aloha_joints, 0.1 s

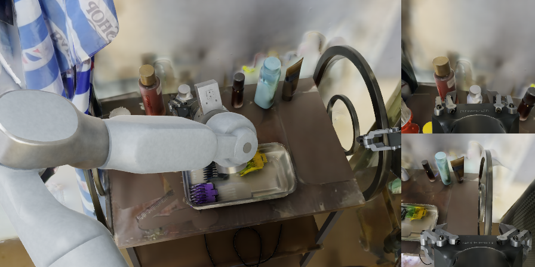R joints -105 -20 75 136 148 -28 57, 429 -226 227, 57 8 -82, 13 -99 -1, 102. L joints 142 60 -81 -106 -133 -24 -66, 639 149 148, 82 19 -54, 23 -97 1, 63. Camera -10 184 957, 55 -6 -84, -11 -99 0
[2.485, 1.039, -1.416, -1.843, -2.319, -0.425, -1.157, 0.62, -1.832, -0.344, 1.307, 2.366, 2.577, -0.489, 0.995, 1.00]

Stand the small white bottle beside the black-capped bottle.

[2.514, 1.063, -1.413, -1.826, -2.319, -0.445, -1.164, 0.63, -1.832, -0.344, 1.307, 2.366, 2.577, -0.489, 0.995, 1.00]
